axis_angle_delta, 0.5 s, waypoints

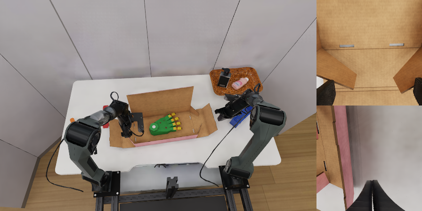R 292 -315 73, -5 40 -91, 9 -91 -41, 0. L 260 193 84, -2 0 -100, -99 -11 2, 91. Camera -147 23 1051, 48 0 -88, -4 -100 -2

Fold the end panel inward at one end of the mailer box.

right position: 0.0 -0.3 -2.0; rotation: 0.71 -0.49 0.50 1.0
left position: -0.2 -0.1 -0.2; rotation: 0.50 0.70 -0.51 0.6
